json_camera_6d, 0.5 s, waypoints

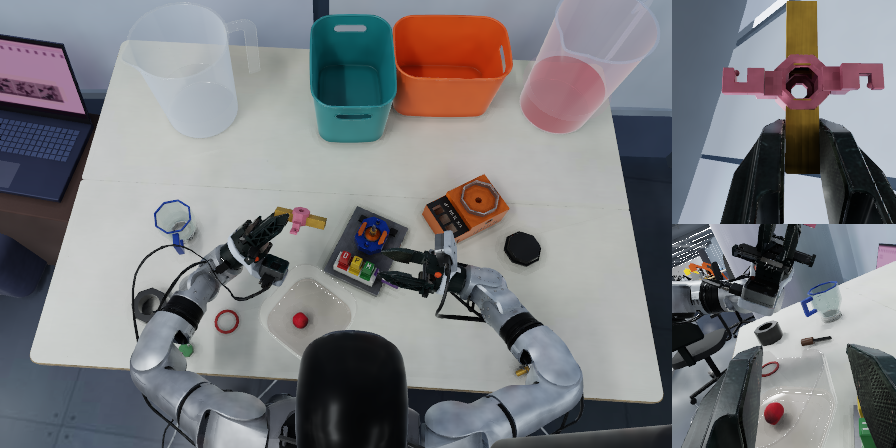R 87 68 873, -98 -22 0, 16 -70 70, 43. L -82 -12 821, 75 -53 -40, 18 -42 89, 15. Camera 990, 1 -41 -91
{"right": {"position": [0.087, 0.068, 0.873], "rotation": [0.158, -0.681, -0.715, 0.156, -0.698, 0.699], "gripper": 0.043}, "left": {"position": [-0.082, -0.012, 0.821], "rotation": [0.641, 0.737, 0.214, 0.184, -0.418, 0.890], "gripper": 0.015}}

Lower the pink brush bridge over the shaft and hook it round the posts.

{"right": {"position": [0.087, 0.067, 0.873], "rotation": [0.158, -0.681, -0.715, 0.157, -0.698, 0.699], "gripper": 0.042}, "left": {"position": [-0.023, 0.014, 0.844], "rotation": [0.211, 0.799, 0.563, 0.109, -0.592, 0.799], "gripper": 0.000}}
